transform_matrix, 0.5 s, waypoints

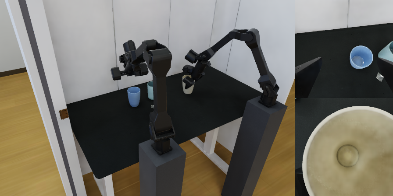R 409 -145 84, 33 15 -93, 41 -91 -1, 69. L 453 260 232, 68 -10 -73, -15 -99 0, 86. Camera -555 718 799, 73 -42 -54, -50 -87 0
right matrix: 0.853 0.407 0.327 0.409 0.377 -0.913 0.153 -0.145 0.360 -0.007 -0.933 0.084; gripper: 0.069
left matrix: 0.717 -0.147 0.681 0.453 -0.107 -0.989 -0.100 0.260 0.688 -0.001 -0.725 0.232; gripper: 0.086

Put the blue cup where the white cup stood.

right matrix: 0.855 0.404 0.325 0.410 0.376 -0.915 0.150 -0.147 0.358 -0.006 -0.934 0.083; gripper: 0.063
left matrix: 0.744 -0.239 0.624 0.460 -0.188 -0.971 -0.148 0.215 0.642 -0.008 -0.767 0.131
